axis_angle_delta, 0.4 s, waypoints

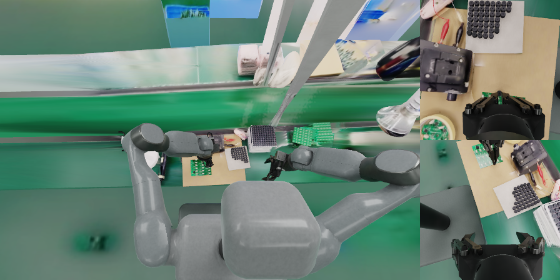R 356 -218 146, 8 33 -94, 97 -24 0, 89. L 432 51 21, 4 -17 -98, -98 -21 0, 9. Camera 5 60 1358, 40 0 -92, 0 -100 0

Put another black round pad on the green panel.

right position: 0.0 0.0 0.0; rotation: 0.00 -0.11 -0.99 0.1; gripper: 8.9
left position: -1.2 1.7 1.8; rotation: -0.16 -0.15 0.98 9.9; gripper: 0.8
